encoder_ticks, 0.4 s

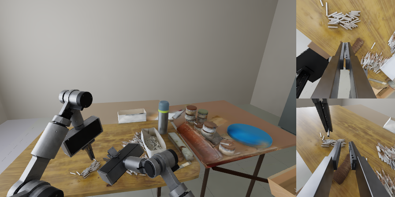R joints 147 -118 -111 -55 13 55 -22, 630 180 118, 63 62 -47, 76 -62 19, 15. L joints -149 -107 100 -72 -3 123 -80, 637 250 115, 15 -10 -98, 83 -52 18, 3. Torso joints 554. Base. Camera 128 1 581, 94 0 -34, 0 -100 1
3719,700,787,1418,2194,2673,1801,15,353,829,3190,1224,2012,3445,1141,3,554,0,0,2048

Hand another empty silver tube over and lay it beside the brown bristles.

3720,693,777,1391,2202,2692,1784,14,328,812,3202,1242,1993,3432,1164,0,554,0,0,2048
